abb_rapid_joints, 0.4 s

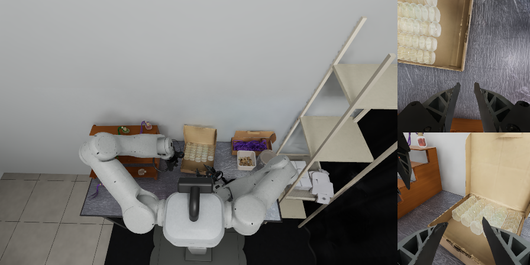R joints -10 -47 -52 -137 58 -23 -73, 323 -12 166, 81 47 -36, 50 -87 -1, 51. L joints -47 -56 67 -122 -76 26 -20, 342 132 174, 10 -17 -98, -100 -4 -9, 24. Camera -170 -35 1308, 54 3 -84, 3 -100 -2
T_ROB_R: MoveAbsJ [-10.0,-47.2,-52.1,-137.1,58.5,-23.2,-72.7], vmax, fine, tool0;
T_ROB_R: g_MoveTo 50.5;
T_ROB_L: MoveAbsJ [-47.4,-56.1,67.0,-122.3,-75.8,25.9,-20.1], vmax, fine, tool0;
T_ROB_L: g_MoveTo 24.3;

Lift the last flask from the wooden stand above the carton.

T_ROB_R: g_MoveTo 52.1;
T_ROB_L: MoveAbsJ [-51.3,-50.7,74.9,-122.0,-68.2,25.3,-21.0], vmax, fine, tool0;
T_ROB_L: g_MoveTo 24.0;
